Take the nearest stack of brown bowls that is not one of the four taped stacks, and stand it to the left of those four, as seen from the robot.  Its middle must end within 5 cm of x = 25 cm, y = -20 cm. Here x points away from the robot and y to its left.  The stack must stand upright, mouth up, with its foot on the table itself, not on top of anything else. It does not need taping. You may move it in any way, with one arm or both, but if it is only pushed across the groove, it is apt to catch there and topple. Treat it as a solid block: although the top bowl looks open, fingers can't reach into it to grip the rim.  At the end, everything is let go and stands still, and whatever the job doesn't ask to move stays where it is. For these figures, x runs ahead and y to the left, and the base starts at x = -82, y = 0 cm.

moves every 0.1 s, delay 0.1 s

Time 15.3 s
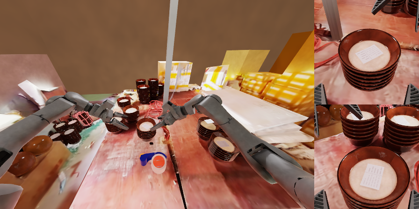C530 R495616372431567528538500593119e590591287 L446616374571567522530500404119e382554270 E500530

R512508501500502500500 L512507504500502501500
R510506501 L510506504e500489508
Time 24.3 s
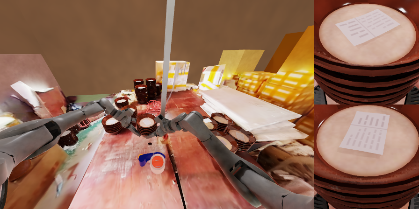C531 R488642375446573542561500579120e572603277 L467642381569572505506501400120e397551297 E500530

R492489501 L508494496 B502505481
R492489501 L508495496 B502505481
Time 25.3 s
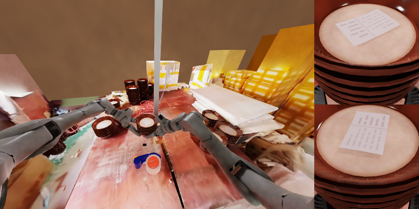C531 R488642375446573542561500579120e572603277 L467641381569572505506501400120e397551297 E500530

R492489501 L508495496 B501505481
R492489501 L508495496 B501504481
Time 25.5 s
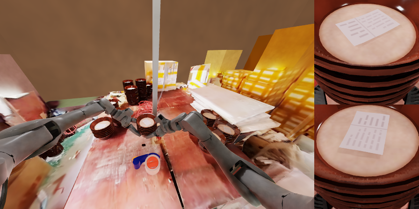C531 R488642375446573542561500579120e572603277 L467641381569572505506501400120e397551297 E500530

R492489501 L508495496 B502504480
R492489501 L508495496 B502504480
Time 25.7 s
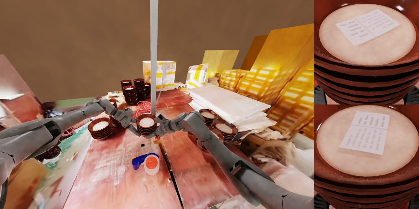C531 R488642375446573542561500579120e572603277 L467641381569572505506501400120e397551297 E500530

R492489501 L508495496 B502505480
R492489501 L508495496 B501505481
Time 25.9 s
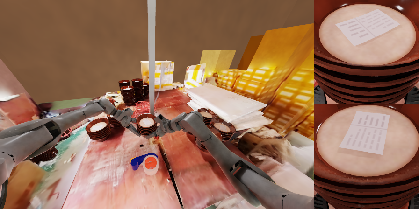C531 R488642375446573542561500579120e572603277 L467641381569572505506501400120e397551297 E500530

R492489501 L508495496 B501505481
R492489501 L508495496 B501505481
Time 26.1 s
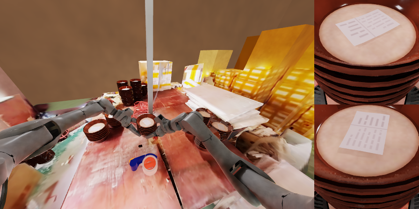C531 R488642375446573542561500579120e572603277 L467641381569572505506501400120e397551297 E500530

R492489501 L508495496 B501505481
R492489501 L508495496 B502505480
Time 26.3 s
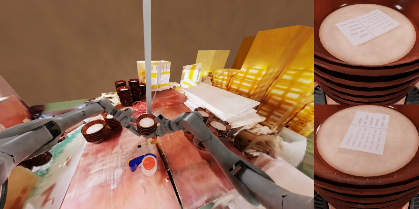C531 R488642375446573542561500579120e572603277 L467641381569572505506501400120e397551297 E500530

R492489501 L508495496 B502505481
R492489501 L508495496 B502504480
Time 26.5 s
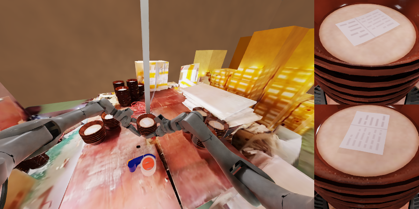C531 R488642375446573542561500579120e572603277 L467641381569572505506501400120e397551297 E500530

R492489501 L508495496 B501504481
R492489501 L508495496 B501504481
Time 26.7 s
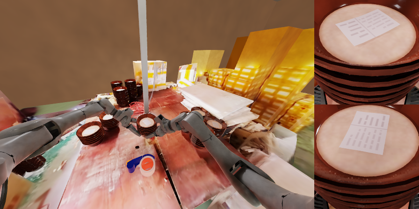C531 R488642375446573542561500579120e572603277 L467641381569572505506501400120e397551297 E500530

R492489501 L508495496 B501505481
R492489501 L508495496 B501505480
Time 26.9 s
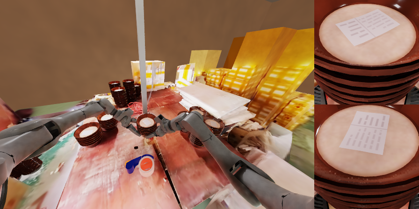C531 R488642375446573542561500579120e572603277 L467641381569572505506501400120e397551297 E500530

R492489501 L508495496 B501505480
R492489501 L508495496 B501505480
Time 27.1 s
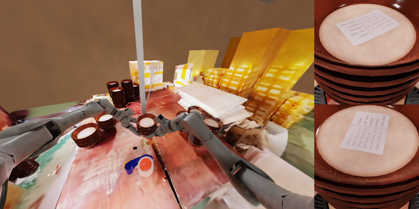C531 R488642375446573542561500579120e572603277 L467641381569572505506501400120e397551297 E500530

R492489501 L508495496 B501505481
R492489501 L508495496 B501505481
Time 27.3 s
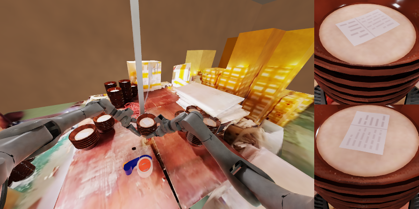C531 R488642375446573542561500579120e572603277 L467641381569572505506501400120e397551297 E500530

R492489501 L508495496 B501505481
R492489501 L508495496 B501505481
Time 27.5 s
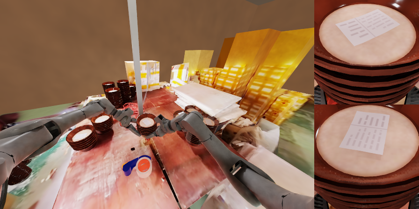C531 R488642375446573542561500579120e572603277 L467641381569572505506501400120e397551297 E500530

R492489501 L508495496 B501505480
R492489501 L508495496 B501505480
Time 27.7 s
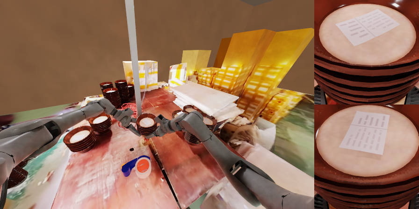C531 R488642375446573542561500579120e572603277 L467641381569572505506501400120e397551297 E500530

R492489501 L508495496 B501505480
R492489501 L508495496 B501504481
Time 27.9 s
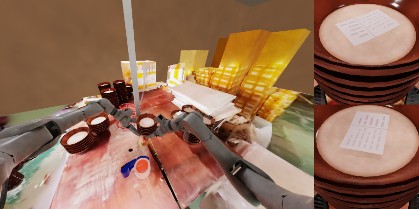C531 R488642375446573542561500579120e572603277 L467641381569572505506501400120e397551297 E500530

R492489501 L508495496 B501504481
R492489501 L508495496 B501505481
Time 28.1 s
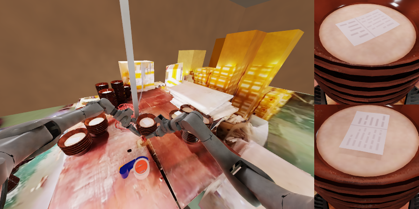C531 R488642375446573542561500579120e572603277 L467641381569572505506501400120e397551297 E500530

R492489501 L508495496 B501505481
R492489501 L508495496 B501505480
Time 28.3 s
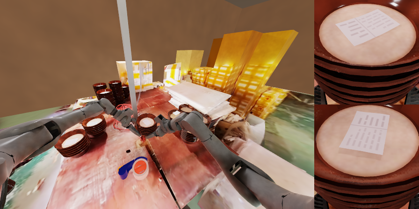C531 R488642375446573542561500579120e572603277 L467641381569572505506501400120e397551297 E500530

R492489501 L508495496 B501505480
R492489501 L508495496 B501505481
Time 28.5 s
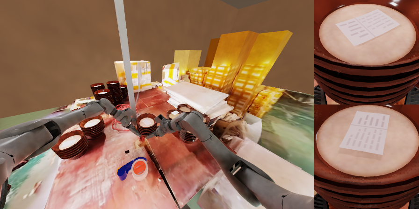C531 R488642375446573542561500579120e572603277 L467641381569572505506501400120e397551297 E500530

R492489501 L508495496 B501505481
R492489501 L508495496 B500505481
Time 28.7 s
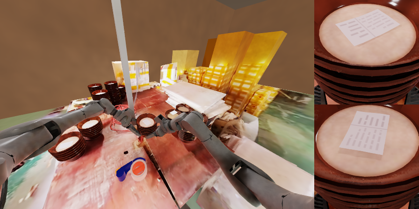C531 R488642375446573542561500579120e572603277 L467641381569572505506501400120e397551297 E500530

R492489501 L508495496 B500505481
R492489501 L508495496 B500505480
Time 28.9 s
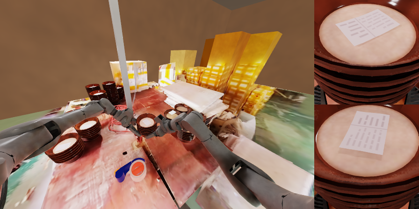C531 R488642375446573542561500579120e572603277 L467641381569572505506501400120e397551297 E500530

R492489501 L508495496 B501505480
R492489501 L508495496 B501505481
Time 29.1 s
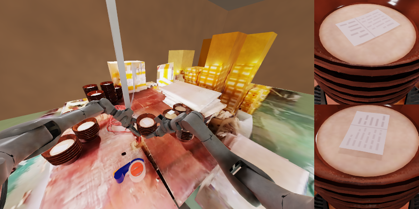C531 R488642375446573542561500579120e572603277 L467641381569572505506501400120e397551297 E500530

R492489501 L508495496 B501505481
R492489501 L508495496 B501504481
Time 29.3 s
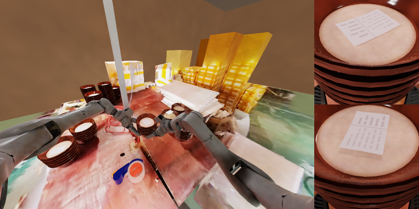C531 R488642375446573542561500579120e572603277 L467641381569572505506501400120e397551297 E500530

R492489501 L508495496 B500504481
R492489501 L508495496 B500505480
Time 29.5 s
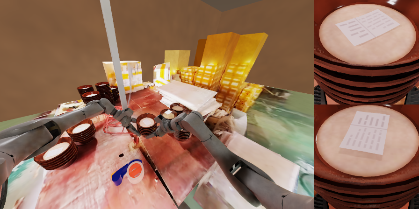C531 R488642375446573542561500579120e572603277 L467641381569572505506501400120e397551297 E500530

R492489501 L508495496 B500505480
R492489501 L508495496 B500505480
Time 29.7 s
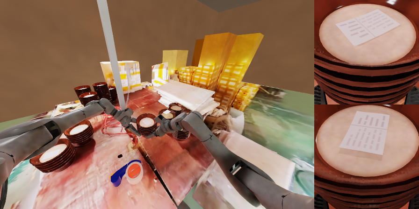C531 R488642375446573542561500579120e572603277 L467641381569572505506501400120e397551297 E500530

R492489501 L508495496 B500505481
R492489501 L508495496 B501505481
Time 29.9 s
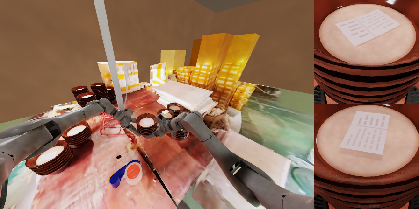C531 R488642375446573542561500579120e572603277 L467641381569572505506501400120e397551297 E500530

R492489501 L508495496 B501504487
R492489501 L508495496 B500504492
